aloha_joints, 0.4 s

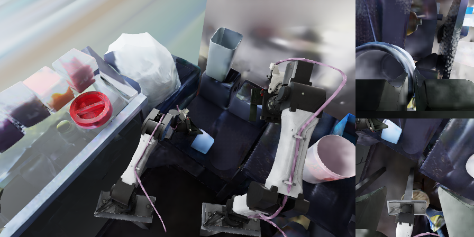R joints -10 85 111 -87 -5 -9, 275 -249 568, 47 0 -88, 0 -100 0, 87. L joints -16 172 92 53 56 -66, 441 -81 104, 25 -93 -25, 5 -25 97, 7. Camera -124 14 1181, 51 3 -86, 11 -99 2
[-0.279, 3.005, 1.610, 0.931, 0.979, -1.157, 0.08, -0.180, 1.490, 1.931, -1.525, -0.092, -0.160, 1.00]

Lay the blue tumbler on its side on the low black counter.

[-0.275, 3.000, 1.617, 0.935, 1.020, -1.165, 0.00, -0.180, 1.490, 1.931, -1.525, -0.092, -0.160, 1.00]
